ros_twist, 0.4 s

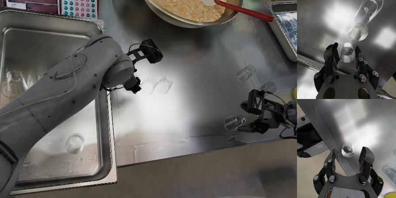R 351 -327 68, 21 45 -87, 90 -43 0, 77. L 491 25 44, 25 -43 -87, -87 -49 0, 47. Camera 151 196 704, 37 -29 -88, -11 -96 26

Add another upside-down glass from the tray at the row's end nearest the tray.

right_twist: {linear: {x: 0.000, y: -0.001, z: -0.062}, angular: {x: -0.01, y: 0.00, z: 0.01}}
right_gripper: {position: 0.072}
left_twist: {linear: {x: 0.001, y: -0.007, z: -0.017}, angular: {x: 0.00, y: -0.02, z: 0.00}}
left_gripper: {position: 0.041}
